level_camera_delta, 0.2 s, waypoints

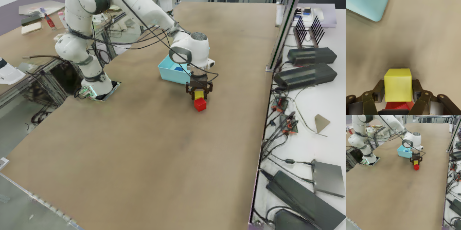R 71 710 742, 0 100 0, 100 0 -4, 51. Camera 734, -9 75 66, 99 11 0

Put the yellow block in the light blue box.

R501491500500500500460
